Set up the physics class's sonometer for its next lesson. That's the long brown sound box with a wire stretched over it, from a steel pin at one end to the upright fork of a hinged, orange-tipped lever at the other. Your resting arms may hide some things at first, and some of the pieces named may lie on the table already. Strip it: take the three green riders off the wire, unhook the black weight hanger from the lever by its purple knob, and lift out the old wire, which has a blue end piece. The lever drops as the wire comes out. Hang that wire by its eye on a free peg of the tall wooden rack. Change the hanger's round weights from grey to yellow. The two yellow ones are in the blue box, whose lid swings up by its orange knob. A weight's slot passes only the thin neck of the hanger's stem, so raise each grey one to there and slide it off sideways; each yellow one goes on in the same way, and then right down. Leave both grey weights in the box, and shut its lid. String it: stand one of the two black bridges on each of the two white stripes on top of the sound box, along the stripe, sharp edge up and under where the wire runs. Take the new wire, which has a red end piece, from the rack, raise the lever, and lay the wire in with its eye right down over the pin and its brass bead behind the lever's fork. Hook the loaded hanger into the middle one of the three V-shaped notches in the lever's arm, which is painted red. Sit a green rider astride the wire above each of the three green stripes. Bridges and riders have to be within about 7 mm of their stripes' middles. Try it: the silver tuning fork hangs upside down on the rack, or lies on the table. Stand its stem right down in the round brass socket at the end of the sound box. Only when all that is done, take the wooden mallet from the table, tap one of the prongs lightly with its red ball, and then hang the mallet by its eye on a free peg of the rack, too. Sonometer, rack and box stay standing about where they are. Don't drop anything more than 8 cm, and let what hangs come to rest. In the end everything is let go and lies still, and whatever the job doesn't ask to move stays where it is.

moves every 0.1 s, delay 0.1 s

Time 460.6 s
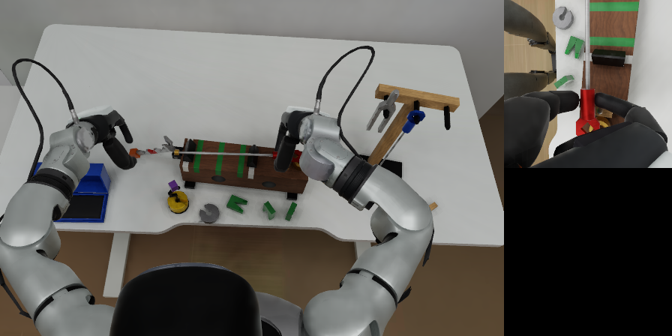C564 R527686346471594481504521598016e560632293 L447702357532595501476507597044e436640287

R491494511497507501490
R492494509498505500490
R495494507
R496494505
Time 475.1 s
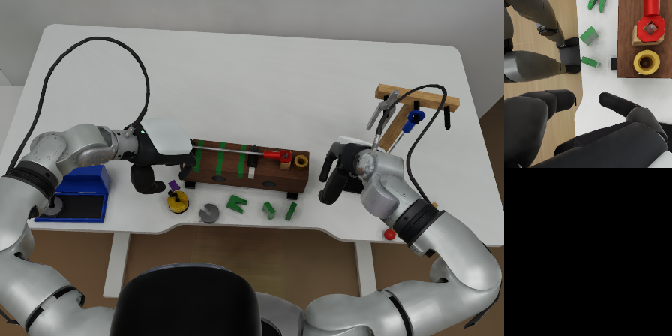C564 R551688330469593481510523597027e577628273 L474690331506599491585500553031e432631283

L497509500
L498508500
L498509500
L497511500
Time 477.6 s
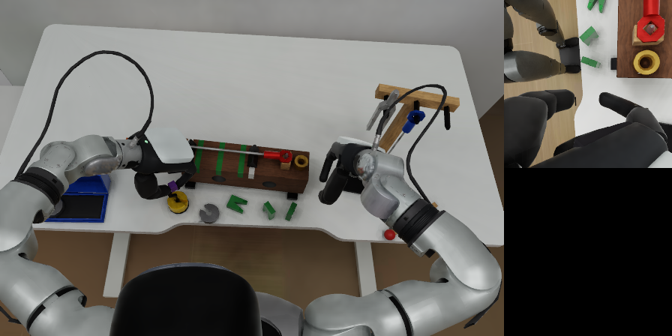C564 R551688330469593481510523597027e577628273 L473696331504600492585501553014e432633283

L493478510500492499491
L492476519501484498491
L489477526502479498491
L488478530502478498491
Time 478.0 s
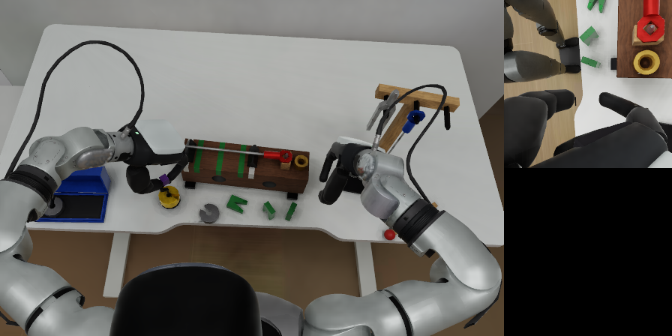C564 R551688330469593481510523597027e577628273 L469692334503600491578503562014e431631283

L487480530502478497491
L488483527502481497491
L490484523502484498491
L494488518503484499491
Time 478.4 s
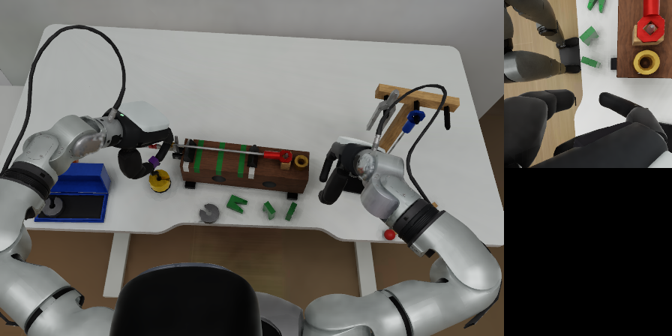C564 R551688330469593481510523597027e577628273 L463688342506599492560503580014e431630283

L496492514503482499491
L498496512503480499491
L499498512502479499491
L498499512502481499491
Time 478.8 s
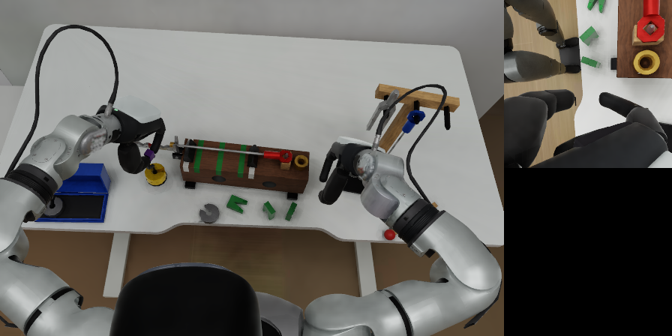C564 R551688330469593481510523597027e577628273 L462688345507600493540503591014e431630282

L496499512503482499491
L497498510503486499491
L498497510503486500491
L498496512504485500491
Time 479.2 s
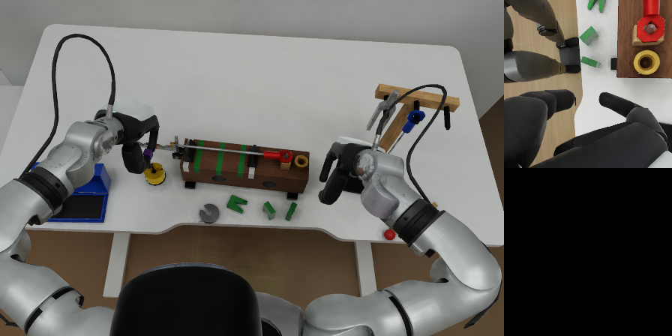C564 R551688330469593481510523597027e577628273 L461690346509599494522504598014e431630283

L497496511504487500491
L497495509504492500491
L498493508503497501491
L500493507503500501491
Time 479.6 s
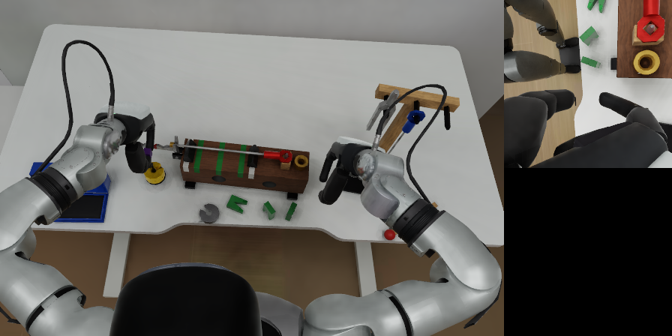C564 R551688330469593481510523597027e577628273 L460691347510599495510504599014e432631284

L500492507504500501491
L500492507504501501491
L500492507504500501491
L499493507503500501491
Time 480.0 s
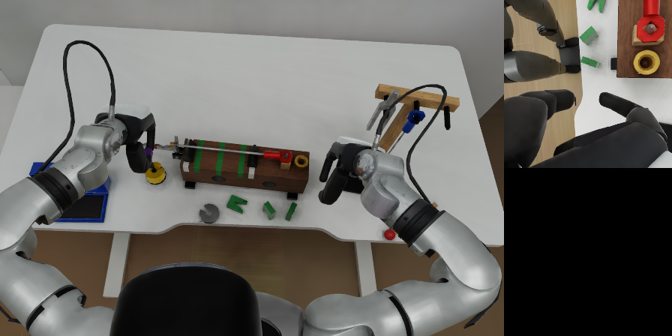C564 R551688330469593481510523597027e577628273 L460691348510599496510503599014e432631284

L499494506
L500496504
L500498501
hold
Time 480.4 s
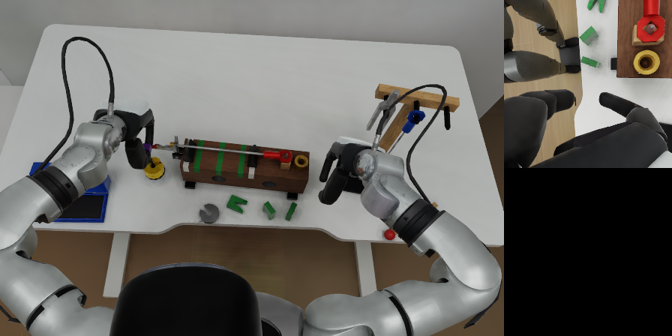C564 R551688330469593481510523597027e577628273 L460689349509600498510501600014e433631284

hold
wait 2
L500499501500500501491
L501499502501500502491
L501501507
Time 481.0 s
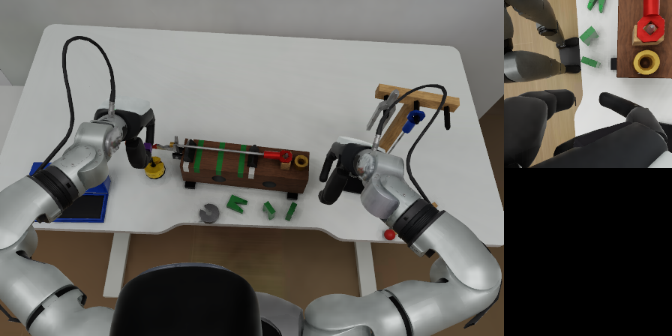C564 R551688330469593481510523597028e577628273 L461689350509600499511500599014e433631285

L501503510
L500504512
L498505509
L497506507
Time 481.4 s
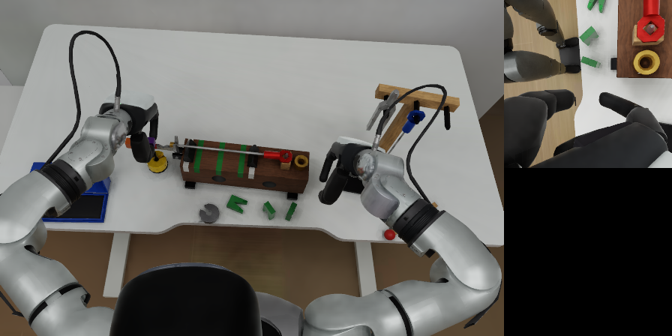C564 R551688330469593481510523597028e577628273 L462689354508600500511499599014e435631287

L498508505
L498511504
L497512502
L496510501
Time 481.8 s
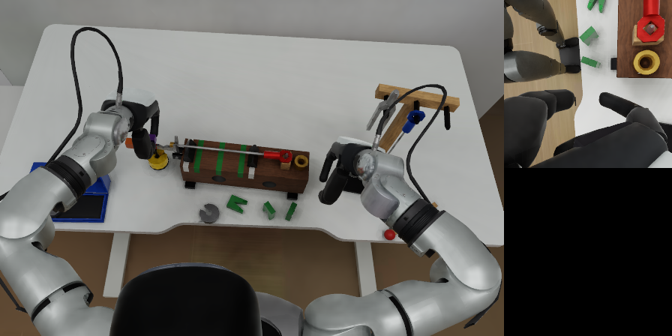C564 R551688330469593481510523597028e577628273 L462691356508600500511500599014e437632288

L497507500
L498505499
L498505498
L498505498
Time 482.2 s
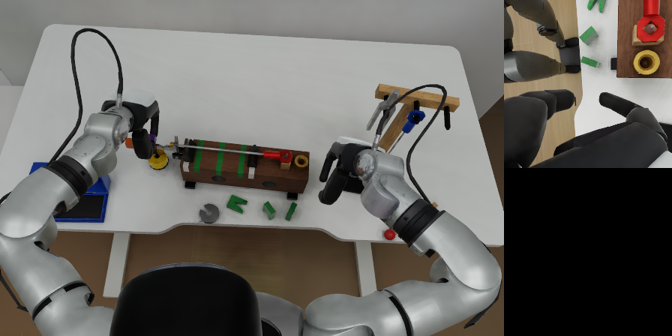C564 R551688330469593481510523597028e577628273 L461692356508600500510499599014e437633289

L498505498
L498504498
L500502499
hold
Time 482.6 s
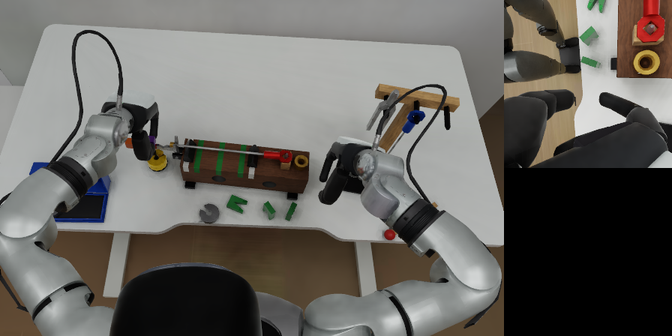C564 R551688330469593481510523597028e577628273 L461693356507600499510500599014e437633289

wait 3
L500500500499500500528
L500500500499500500528
L500500500500500500517
L501500498499500500506
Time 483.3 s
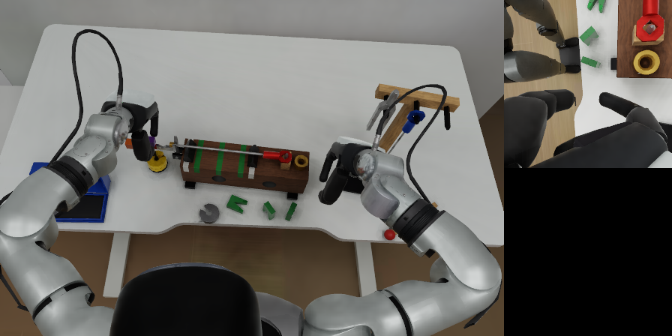C564 R551688330469593481510523597028e577628273 L461693356507600499510500599029e438633289

L501501498
hold
hold
L499494499
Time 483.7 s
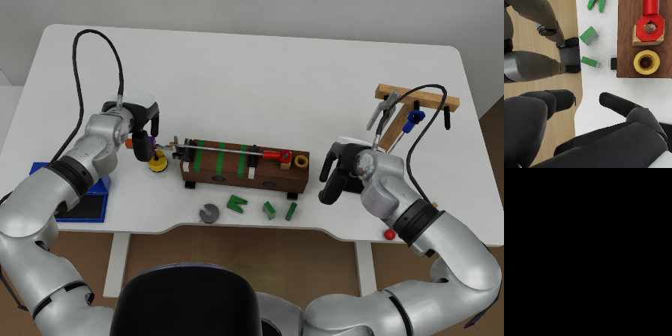C564 R551688330469593481510523597028e577628273 L461692356507600499510500599030e437633289

L499487499500500500500
L500479498
L501476497
L507473492500500496524
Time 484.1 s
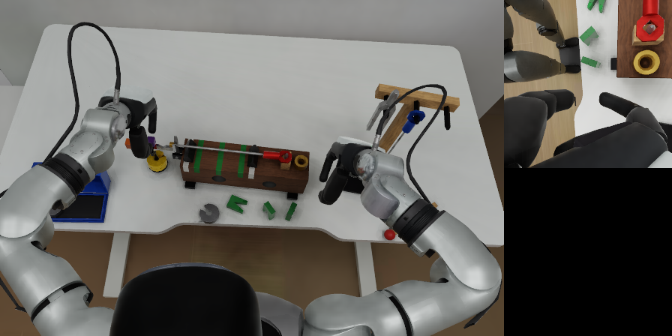C564 R551688330469593481510523597028e577628273 L460686355506600499510500599030e436630288

L511470488500499493524
L515473484500498491514
L518477482499498490506
L523493476499498488505
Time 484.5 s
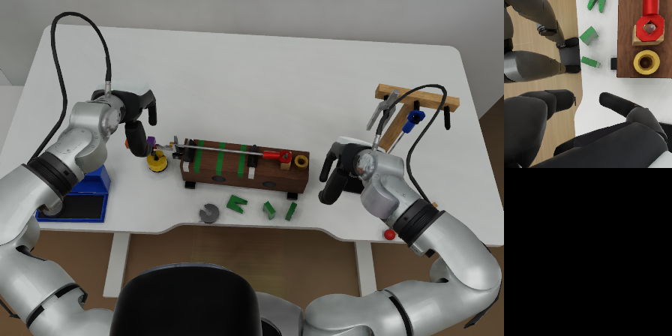C564 R551688330469593481510523597028e577628273 L464677351515599499508500600049e433627284

L527505472499498485500
L523509478500499488500
L524511479500499488500
L523514479501498488500
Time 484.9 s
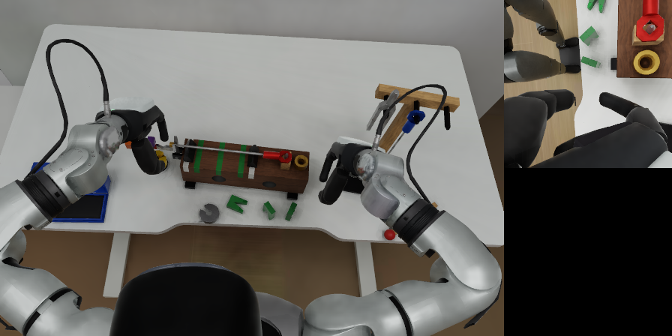C564 R551688330469593481510523597028e577628273 L471680343529596498504501600049e430629280

L521516479501497488500
L523518479501498487500
L523519480501497486500
L519517482501497488500
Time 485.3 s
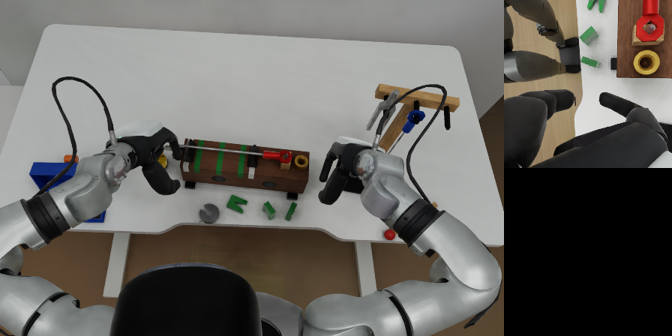C564 R551688330469593481510523597028e577628273 L477689334543590499499502600049e427635277

L517520485502498491500
L515526487502499493500
L514531487501499493500
L512521491501501495500
